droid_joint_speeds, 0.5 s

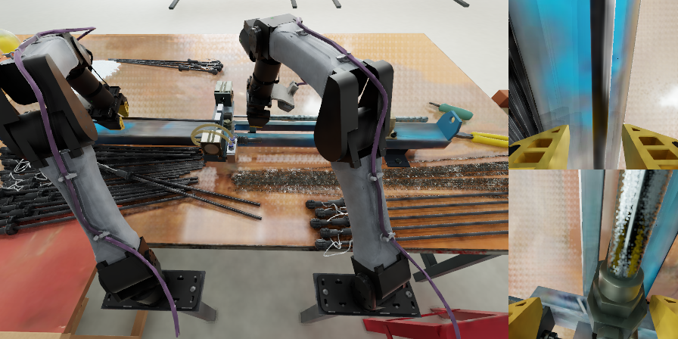R joints 28 133 132 -73 -4 114, 447 17 135, 21 19 -96, -97 -5 -23, 76. L joints 26 127 116 -67 8 -64, 440 423 106, 25 -3 -97, 97 -1 25, 37. Camera -82 1 551, 60 2 -80, 2 -100 -1

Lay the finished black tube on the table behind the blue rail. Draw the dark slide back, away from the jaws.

[0.00, 0.01, 0.02, -0.01, 0.00, -0.01, 0.19, 0.00, 0.00, 0.00, 0.00, 0.00, 0.00, 0.62]
